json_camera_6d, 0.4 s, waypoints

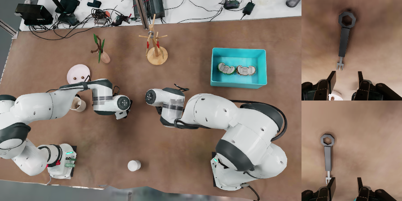R 179 -4 1176, 50 4 86, -37 -89 26, 44. L -268 25 1245, -38 5 92, -34 92 -19, 44. Camera 1247, -14 -27 -95
{"right": {"position": [0.179, -0.004, 1.176], "rotation": [-0.782, 0.449, 0.433, -0.369, -0.892, 0.259], "gripper": 0.044}, "left": {"position": [-0.268, 0.025, 1.245], "rotation": [0.860, 0.384, 0.336, -0.338, 0.922, -0.188], "gripper": 0.044}}

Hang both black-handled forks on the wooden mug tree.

{"right": {"position": [0.223, 0.041, 1.186], "rotation": [-0.852, 0.343, 0.394, -0.233, -0.925, 0.301], "gripper": 0.044}, "left": {"position": [-0.245, 0.023, 1.266], "rotation": [0.773, 0.526, 0.354, -0.502, 0.849, -0.165], "gripper": 0.043}}
